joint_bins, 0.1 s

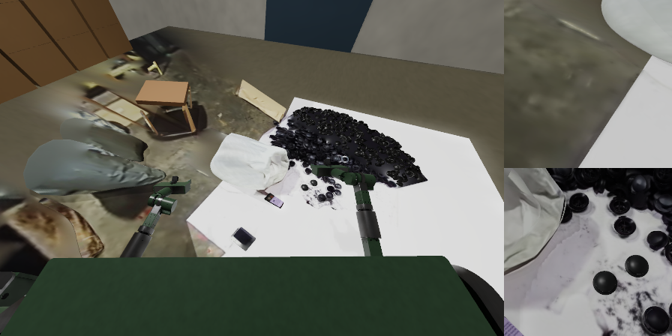R joints 109 -79 -87 -81 14 54 -6, 690 -399 431, 73 0 -68, 0 -100 1, 86. L joints -83 -88 101 -98 12 44 -17, 629 402 363, 73 1 -68, 1 -100 -1, 86. Torso joints 427. Base. Camera 144 -1 1161, 59 -1 -81, -1 -100 0

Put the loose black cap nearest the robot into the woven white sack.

128 128 128 128 128 128 128 255 128 128 128 128 128 128 128 255 128 129 126 130
